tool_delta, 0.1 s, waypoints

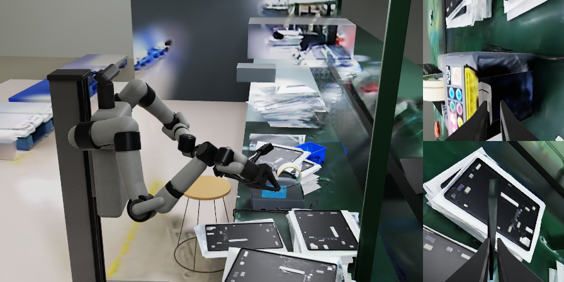R 203 659 1376, 81 59 9, 41 -44 -80, 8. L 117 748 1641, 77 56 -30, -59 81 0, 13. Base. Camera 861, 0 34 94, 100 0 0

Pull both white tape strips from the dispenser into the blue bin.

R500500500500500500492 L500499502500500500501 B500500500
